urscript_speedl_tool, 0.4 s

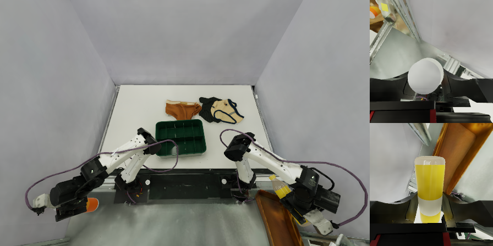R 484 776 50, 32 88 -34, -88 16 -44, 57. L -470 737 36, -70 60 -39, -50 -1 87, 58. Camera 943, 0 85 52, 100 0 0

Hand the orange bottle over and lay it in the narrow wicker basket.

speedl(in_tool([-0.067, -0.033, -0.073, 0.21, -0.09, -0.41]), a=5) # right
rq_move(148) # right
speedl(in_tool([-0.028, 0.101, -0.041, -0.38, -0.12, 0.24]), a=5) # left
rq_move(149) # left
